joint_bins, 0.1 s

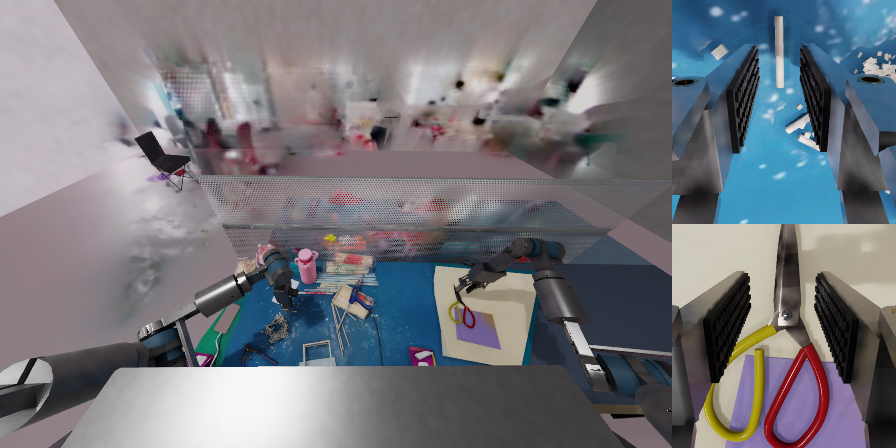R joints 132 -51 -99 -58 36 93 -5, 495 -582 81, 15 -2 -99, -14 -99 0, 35. L joints -115 -86 147 -83 -23 93 36, 434 200 39, 1 0 -100, -100 2 -1, 22. Torso joints 193. Base. Camera 52 4 866, 75 -1 -66, -1 -100 0

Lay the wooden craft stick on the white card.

128 128 128 128 128 128 128 97 128 128 128 129 128 127 128 65 128 128 128 128
